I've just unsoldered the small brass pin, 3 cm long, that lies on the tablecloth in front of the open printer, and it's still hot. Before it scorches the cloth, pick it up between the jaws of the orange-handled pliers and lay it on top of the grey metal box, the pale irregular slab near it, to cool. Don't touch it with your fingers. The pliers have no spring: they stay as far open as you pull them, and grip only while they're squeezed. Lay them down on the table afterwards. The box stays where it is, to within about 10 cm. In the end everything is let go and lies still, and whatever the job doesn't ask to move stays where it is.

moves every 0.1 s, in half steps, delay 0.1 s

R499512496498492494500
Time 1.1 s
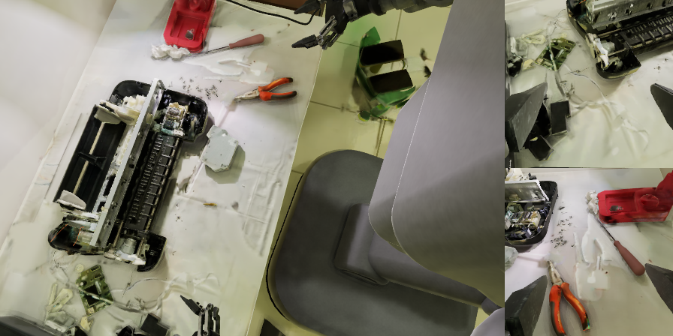C573 R522673383420560507510502599089e654576366 L458675235437559550562500578088e577583163

R497522492499486490500
R492534490499476484488
R490544484495470479488
R488548489496468476483
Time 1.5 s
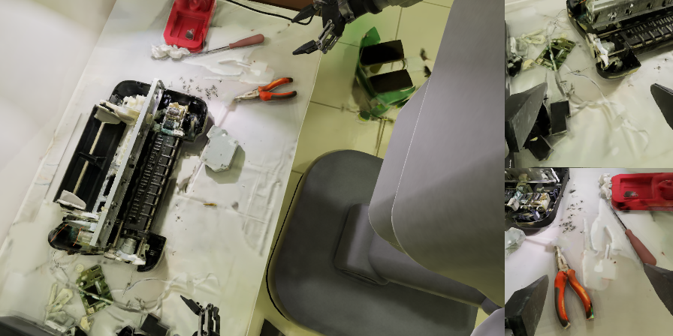C573 R521679380427568493496505600080e649576375 L458675235437559550562500578088e577583163

R488548489497468478489
R487548487497466478486
R490548489497468478491
R491526497500480487494
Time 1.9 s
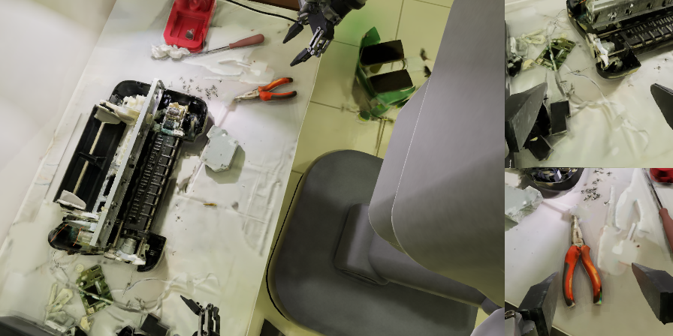C573 R520688377441578478477510597066e639578387 L458675235437559550562500578088e577583163

R491524497501484489490
R495530491497480486492
R492530494497480486494
R491516503499488492500
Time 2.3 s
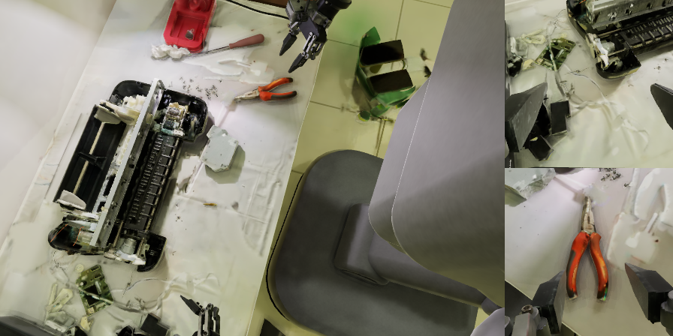C573 R519694375454583468463515592055e629581394 L458675235437559550562500578088e577583163

R492514501500492494492
R497516497499490492492
R496516495499490492494
R495512497498492494500
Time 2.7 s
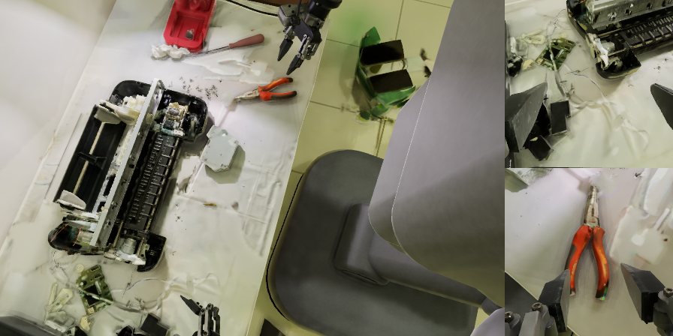C573 R519696375460585465459517590048e624584396 L458675235437559550562500578088e577583163

R494512496499492496500
R497514497500492494500
R496514495498492494500e473506513
R495508497e480502511
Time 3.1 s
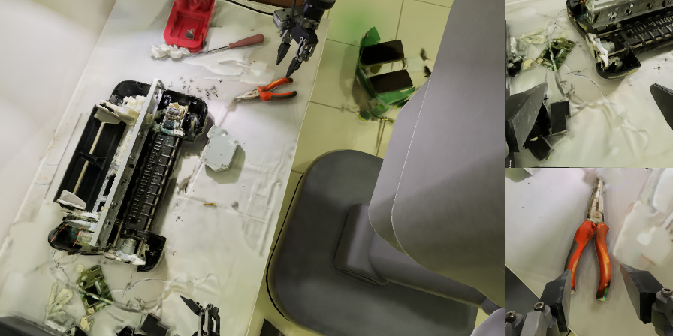C573 R518699374466586462454520586048e620586398 L458675235437559550562500578088e577583163

hold
hold
hold
R499512503500500500490
R496524506500500500490
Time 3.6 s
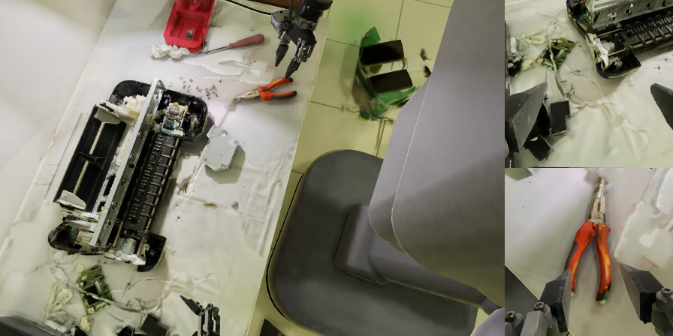C573 R518700374466586462453520586046e618587398 L458675235437559550562500578088e577583163

R493536504500500500481
R493540504500500500486
R491540497500500500489
R489536491500500500495
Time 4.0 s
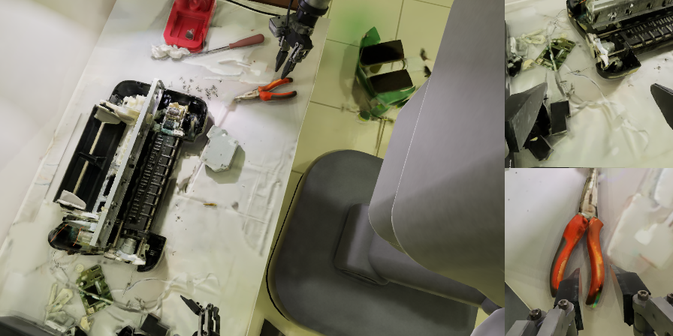C573 R517708376467586462453520586026e615592396 L458675235437559550562500578088e577583163

R486530484 L511502509504498492500
R486528484 L520504516508496485500
R489522487 L535504528511494477492
R492518490 L544504536514492472492
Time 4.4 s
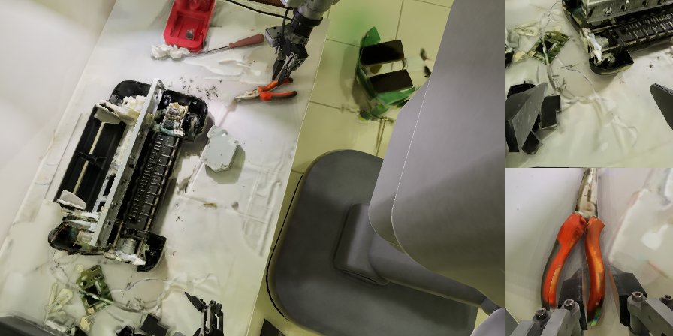C573 R515713373467586462453520586025e613596394 L462676237441563551559490580087e577583164

R494510496500500500476 L547504541517490469488
R497504497500500500476 L546504542517490469492
R496482489499502498484 L546504542517492469490
R494462477499504498486 L543502540516492472493
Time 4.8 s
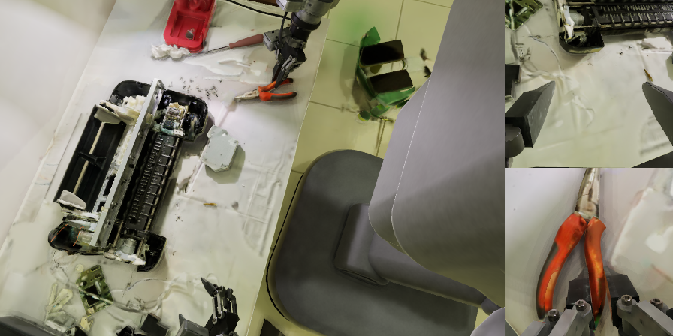C573 R514714372468587462454521586015e613597394 L472678245453569555548468581074e579584165

R490442463499504498486 L542504539516492472490
R490436457501504497486e510472518 L541504539516490472493e484498491
R489454468e502476518 L523502526509494482495e473488477
R492468456501500496490 L527504523508498485493
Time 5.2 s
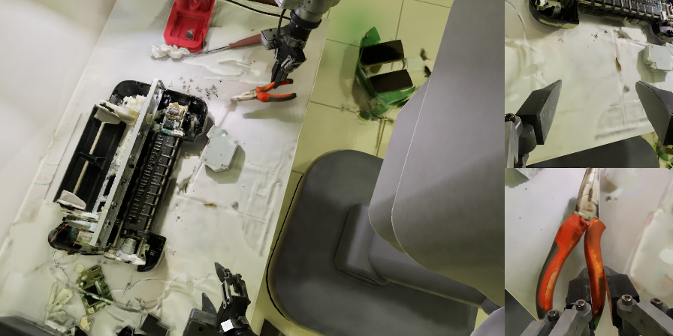C573 R512703365468587463457521588015e614594395 L480678252462571559536453580065e578585165

R491476442499506492490 L534506527510496480494
R481470430499506496490 L532506525510494480500e475490483
R480476429499506496490 L527504523511494482493e463484472
R483482423500508494490e436464555 L532508521508496480494
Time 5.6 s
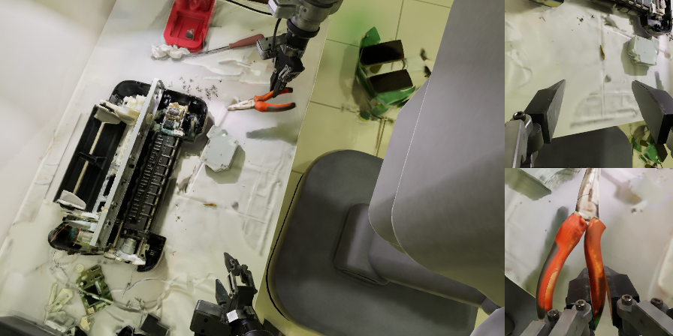C573 R510700355470589465464523590015e612594396 L485679257470571564526442577058e574585163

R487486424502504493490 L535510522509494478495
R494490451 L518504515506496487500e468488479
R491490448501500496490e441486526 L517504513506496487494e456480470
R489490441502506493490e427490527 L531508517506498481495
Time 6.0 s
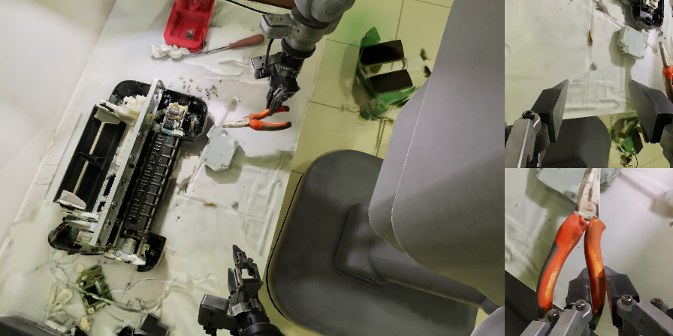C573 R509698343474591467469524592015e601591403 L490679260475570567516435574052e569583160

R483484423502504493490 L537510523509496478500
R486488446 L518504515506496487500e465488482
R485490442499502498490 L518506515506496487494e454482475
R485494437502506493490e439520495 L528508520507496483494
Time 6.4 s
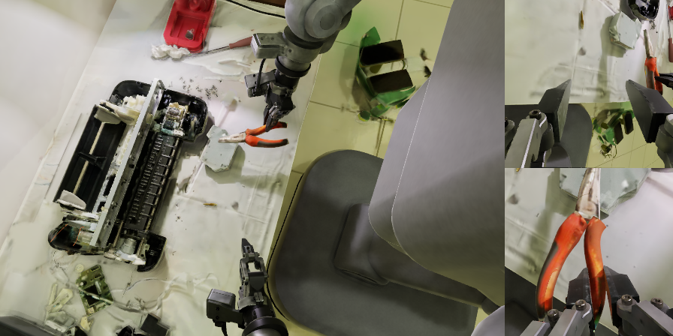C573 R507697334476592469473524593015e591591405 L495680264481569570507430571048e565582158

R483488413499506492490e427528489 L534510525508494480495
R483488442 L520506516506496487500e464494487
R485494444499502498490 L518512521506496487494e453496486
R485502437500506494490 L525518530507498483494
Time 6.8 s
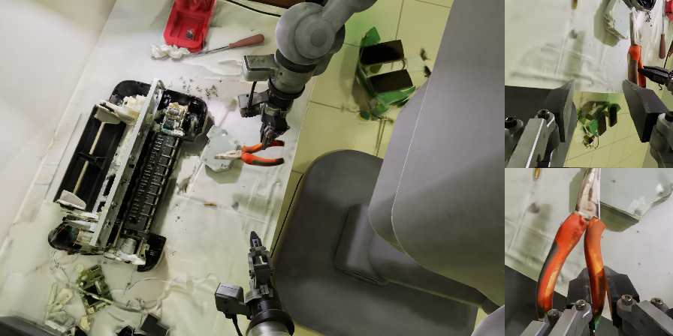C573 R505696322479593471479524595015e580596403 L500681268486567573496426567043e560582156

R485500418497506492490e437538468 L531518536510496480495
R487500443e440514484 L517512526506496487500e477514501
R488500458501502497490 L508520523503498495500e468514500
R490504463503504497490 L502524525
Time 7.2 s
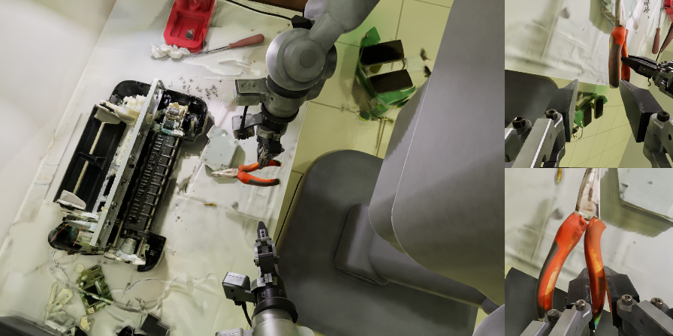C573 R503697311483595473484525596015e570601398 L504684275491565576487424563037e555586157

R489502455499504498490e453508484 L502524525501500497500
R494502464499502496490e449496494 L499516522
R492500477 L499514517e478512503
R489500480500502500490 L501512515e475508500
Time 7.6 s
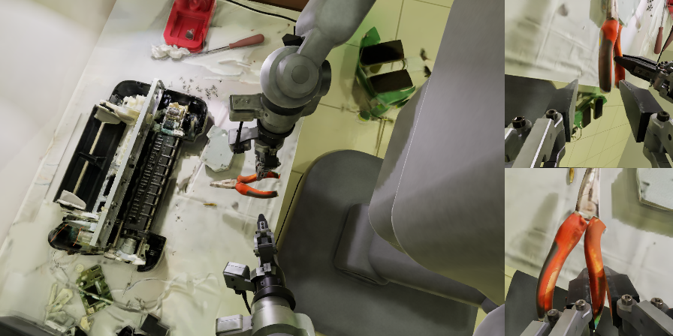C573 R502697304484595473487525596015e564602396 L504688279492564576486423563037e553590159

R496500480e461490498 L503512509
R498500482e456482502 L501510508
R495500485502498499490 L499510511
R495500485 L499510511499500498500
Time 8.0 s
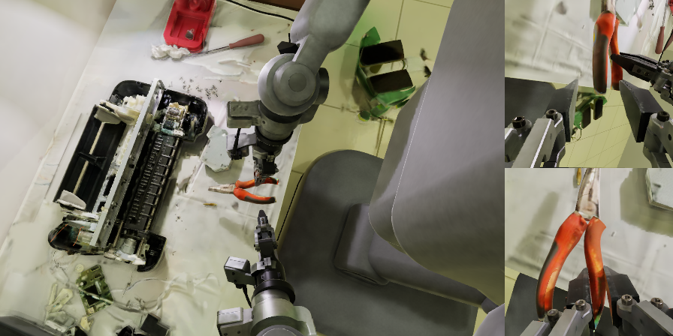C573 R501698301484595473488525596015e558601396 L505689281492564576486424563037e550591159

R495498485499500498490 L501508508e481504500
R497498491e473488501 L499504504e482498497
R496498495e476486504
R496498499
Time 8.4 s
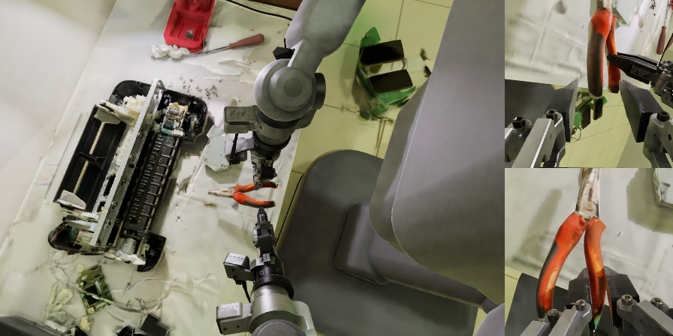C573 R501698300485595473489525596016e554601395 L505691282492564576485424563037e549592160

R499498496
R499496496
R499496496
R499498496
R499498496
hold
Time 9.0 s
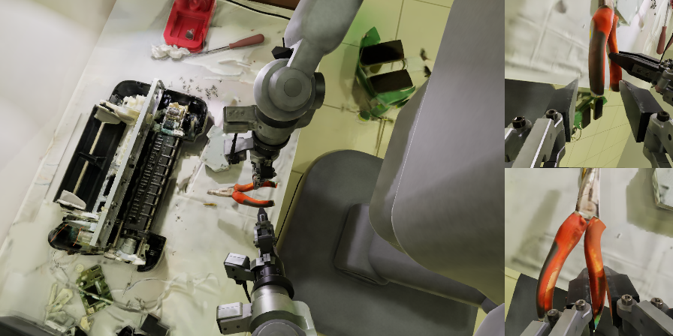C573 R500698299485595473489525596016e553600395 L505691282492564576485424563037e548593160

hold
hold
L497508511
L496518520502502499500
L496526533
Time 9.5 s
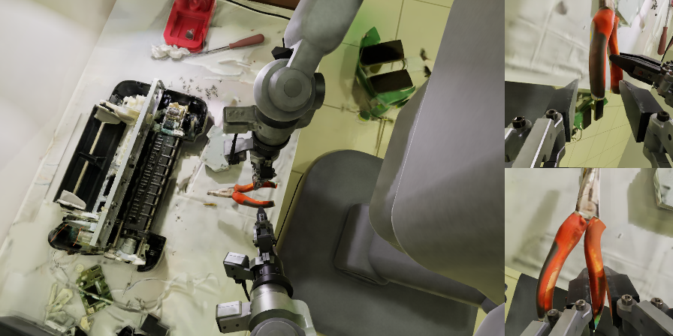C573 R500698299485595473489525596016e553600395 L504692283493564576486424563037e548594161

Re479482505 L493532536504502499500
Re472478505 L496528533e480532522
L497524522e477522514
L502512512499502498463
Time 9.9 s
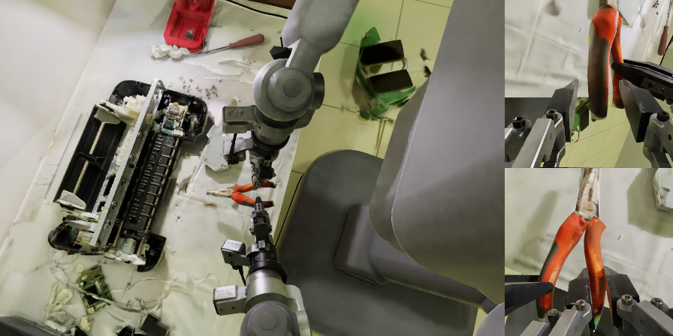C573 R500698299485595473489525596016e550598396 L503697290494563578486423562037e546601165

L500504506499500498463
L499498504500500500473
L501500502500500500483
L501500502500500500483
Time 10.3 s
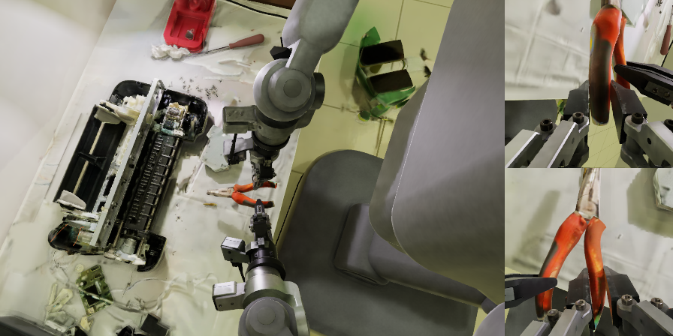C573 R500698299485595473489525596016e550597396 L503698290495563577486423562018e545602166

L501498502500500500483
R499506498498492501490 L499506492503506501490
R499512498494484502490 L498512482504512501490
R499520498492478501490e473472509 L495518472506520500490
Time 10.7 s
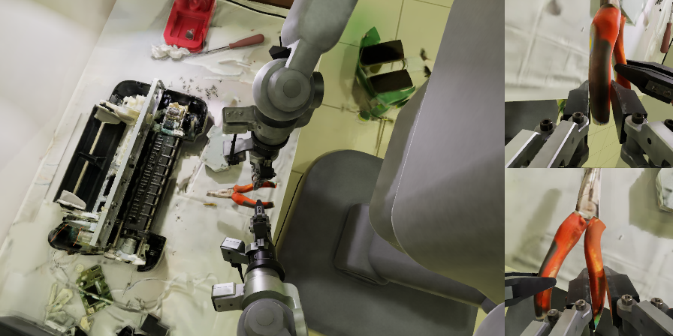C573 R500698299486595472485526595016e549596396 L503699289496562578488422562018e543601166

R498522501490474501490e463464508 L494522468506522500490e434490493
R494524502492472503490 L490524470506520500490e429490494
R496528501494474500490 L492526471504520499490
R499528503496486499490 L496526480502512499490
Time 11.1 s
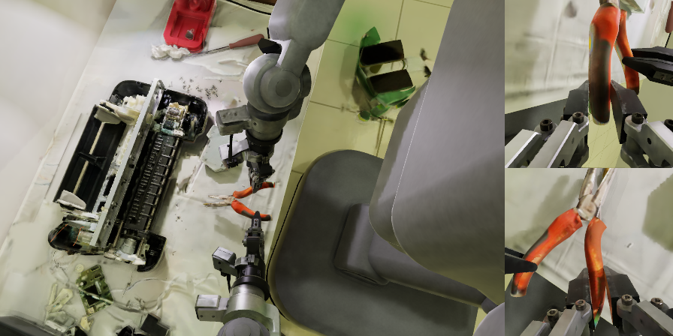C573 R500703298491592462465533588016e543591397 L503704283510558581498419559018e533600165

R497524503e464482493 L495522491
R501522504e463480491 L499522496e470500504
R501522508 L497520499e465496503
R501514504 L499512498
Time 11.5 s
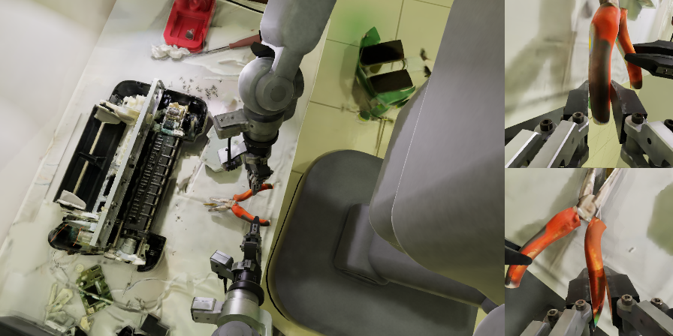C573 R499707298492592461464534587016e538589395 L502707282511558581498419558018e529601166

R503506501504502499490 L500504500498496501490
R503502497506512500490e485496492 L503500503496488499490
R506502492506518500490e489502491 L507500508494482500490e511490490
R508502491508518499490 L510498511494480500490e516490490
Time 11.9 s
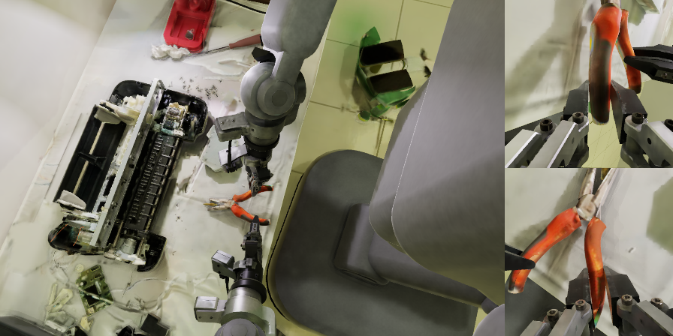C573 R499708297489593464471531590016e537590394 L502708284504560580494420560018e529600165

R509500490508520497490 L512498511494480500490
R511500488506518498490 L511498509494480500490
R507500489506518498490 L508498512494482500490
R505500490504514499490 L507496508496486499490
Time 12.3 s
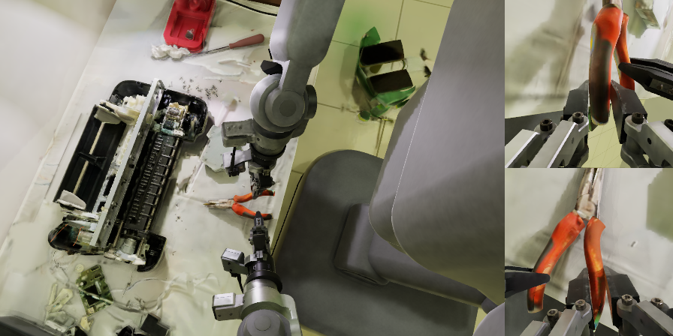C573 R500707296486594470482527595016e537592392 L503708285494563577488423562019e532600164

R506500487502510499490 L508496510499490498490
R505494490 L506488511
R505488490 L506482511
R506470498 L508464516
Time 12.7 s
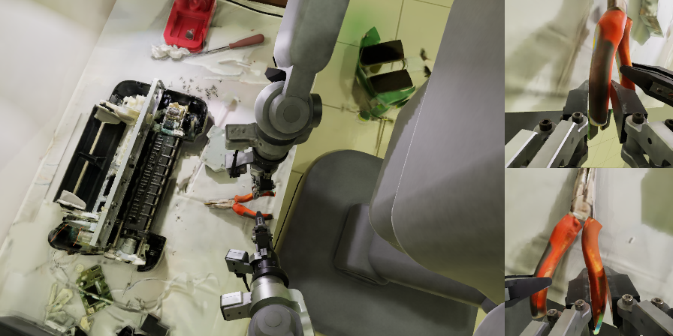C573 R500707296485595474488524596016e538593392 L504708285490566575484425564019e534599164

R506454504 L506448525
R506446519 L509440539
R512446530e537472540 L512440549
R508464516e530484528 L510460537
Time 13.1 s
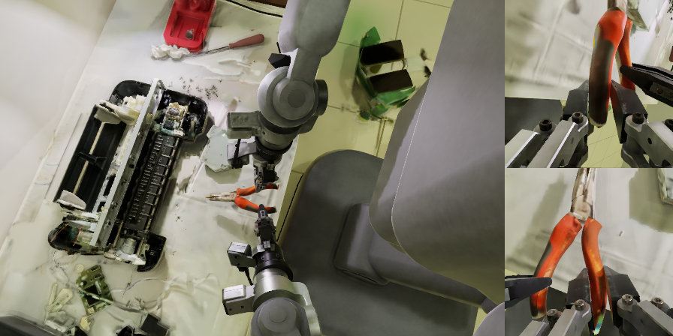C573 R502700300485595474488524596016e540590396 L505701289490566575483425564019e534598163

R503484501 L504478520
R501496491 L504490511
R501496491 L503490509
R501496491 L503490509
R501496491 L503490509
R501496491 L503490509
R501496491 L501492510
R501496491 L503492509
R501498491 L503492509
R501498491 L503492509
R501496491 L503492509
R501496491 L501492510
R504496513496504499490 L504490530502506499490
R507494534496508499490 L506488551499510498490
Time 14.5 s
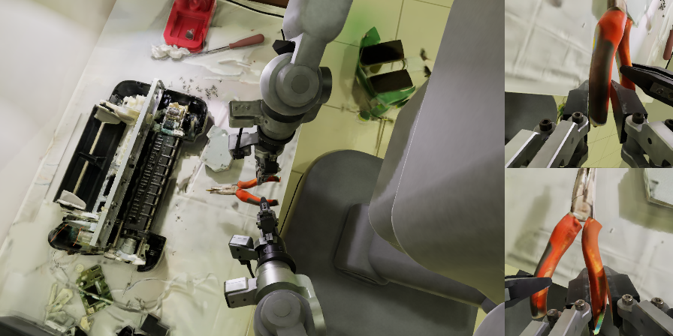C573 R502697303484595474489525596016e544588399 L506698292491566575484425564019e534599164

R510494554495514497490 L505486570499514498490
R508492563495516497490 L506486580501518497490
R506492557496516499490 L503486573502516499490
R506494557496516499490e560482528 L503488573502514499490
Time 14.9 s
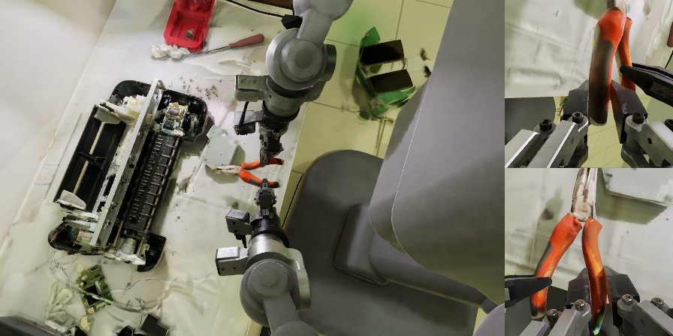C573 R505697316483595473499527596016e554583406 L507697305500568574490427567019e531607172

R508498561496516499490e566482526 L505492578499516498490
R506500549496514499490 L505494564501514497490
R503506520496506499490 L503502535503506497490
R502514499 L505510515
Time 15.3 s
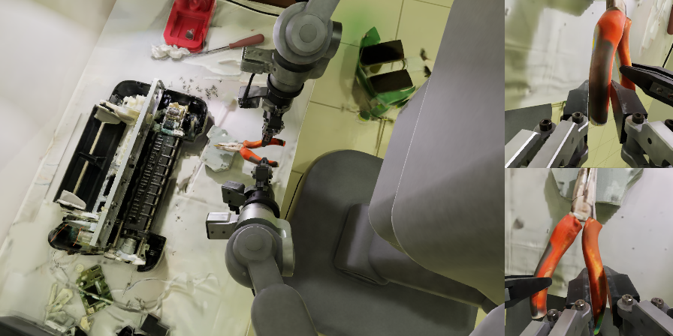C573 R506697325481594473507529596016e562580410 L507697314506569573495428569019e528614179

R502516493 L505512509
R501514491 L504510507
R500506494498494501490 L503502503502506499490
R501502497496490501490 L503498501504510499490
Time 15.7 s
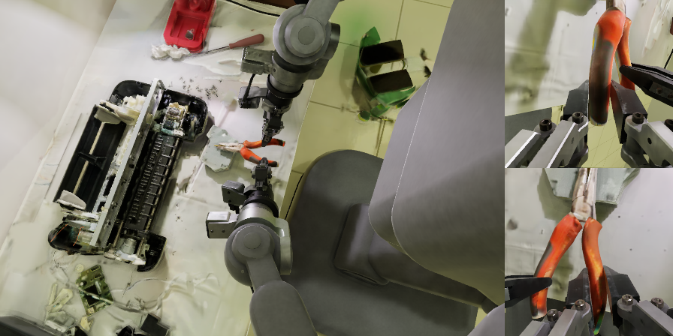C573 R506700326482594472506529595016e562580410 L507700315507568573495427569019e526614180

R501500502492482503490 L497496497508518497490
R501502510492478501490 L490498491509524497490e439484499
R499502515494480500490 L486498490508520499490e434480499
R497502518498486501490 L486500490504516501490
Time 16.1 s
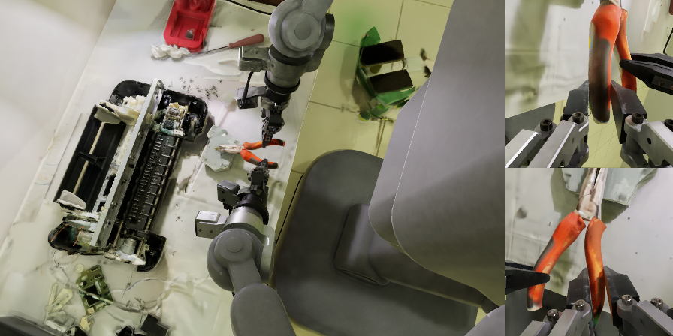C573 R505699326484592464492535593016e562578411 L506699313519564575503424565018e520613180

R504492513500494500490 L494490494502508499490
R504482511 L495478497
R503472509 L495468497500500500519e465474484
R501466508e497470511 L493462498500500500519e460468482
